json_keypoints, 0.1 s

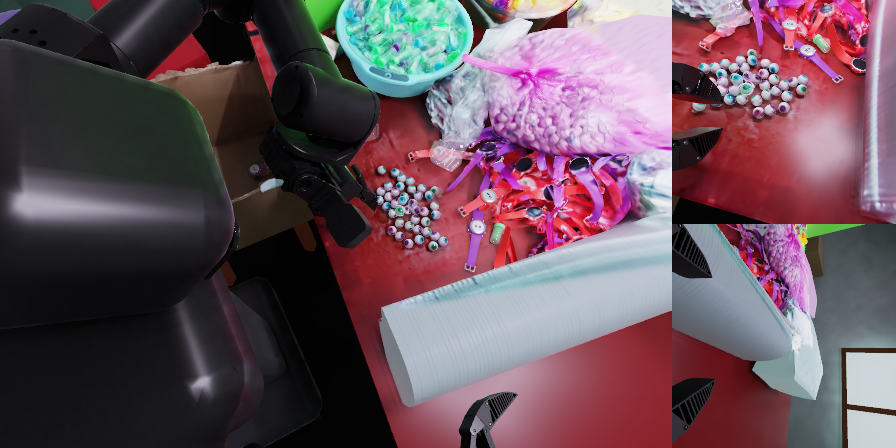R 367 -327 217, 93 27 -26, 27 -96 -2, 94. L 328 71 88, 47 -13 -87, -88 -12 -45, 25. Camera 153 -173 751, 16 33 -93, 90 -44 0
{"right": {"points": [255.9, -358.7, 248.2, 351.8, -271.7, 218.2, 383.0, -381.7, 216.5]}, "left": {"points": [272.2, 86.8, 193.2, 308.4, 68.7, 78.0, 348.1, 74.2, 98.4]}}

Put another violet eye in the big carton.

{"left": {"points": [290.4, 22.6, 174.6, 335.4, 10.5, 61.7, 373.9, 12.6, 86.1]}}
